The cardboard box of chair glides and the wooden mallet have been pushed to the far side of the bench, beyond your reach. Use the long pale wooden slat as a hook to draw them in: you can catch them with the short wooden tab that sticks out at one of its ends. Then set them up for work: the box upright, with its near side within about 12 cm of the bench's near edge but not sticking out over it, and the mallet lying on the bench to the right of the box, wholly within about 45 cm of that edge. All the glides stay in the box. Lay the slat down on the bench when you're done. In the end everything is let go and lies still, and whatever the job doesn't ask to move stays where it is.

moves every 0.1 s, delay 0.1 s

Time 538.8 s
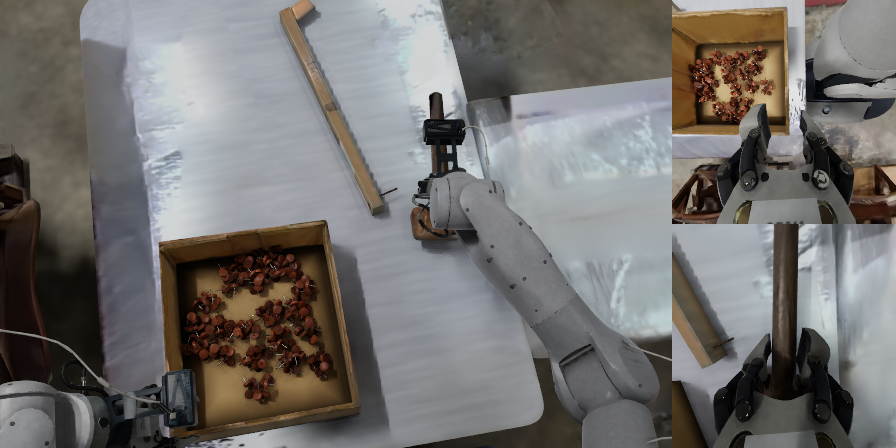C569 R550791383499584555600500501035e597748286 L454755273566574512517500402041e394681194

R502493468501497500490
R503497466501497500490
R503498466501497500490
R503497466501497500490
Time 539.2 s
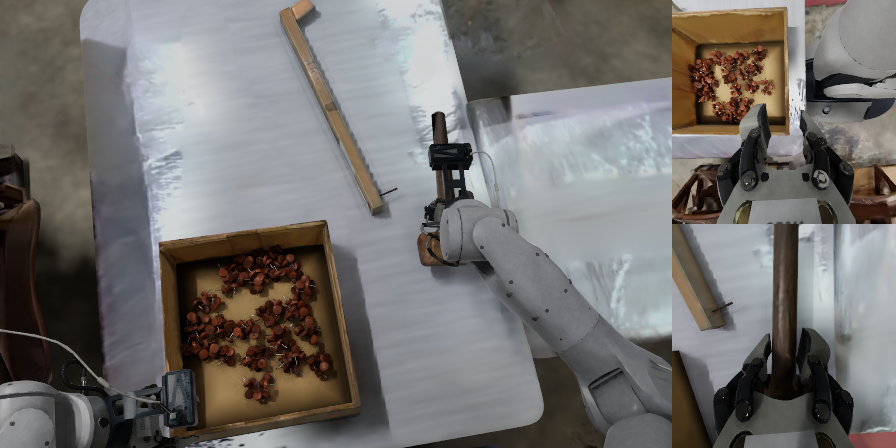C569 R551789370497583555600501504035e608750281 L454755273566574512517500402041e394681194

R503497466501497500490
R504497466501497499490
R504497466
R503497466501497500490
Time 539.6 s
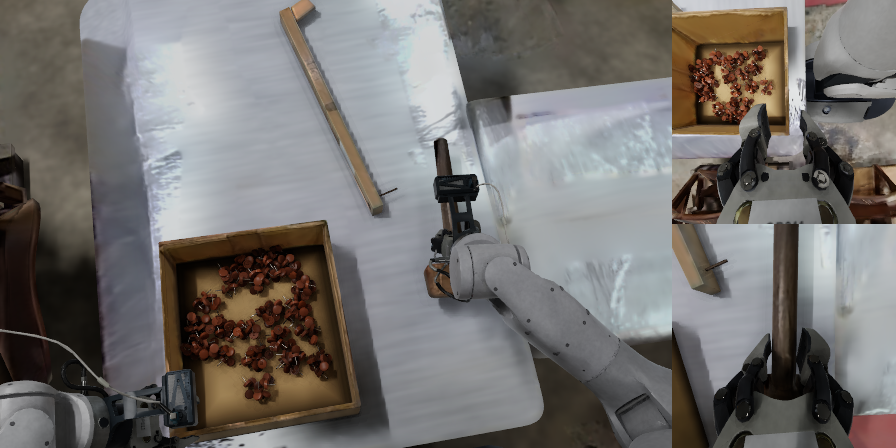C569 R553789356496583555600500507035e617751274 L454755273566574512517500402041e394681194

R503498466501497500490e518503480
R503498466501497500490e517502480
R503497466
R504498466501498500490
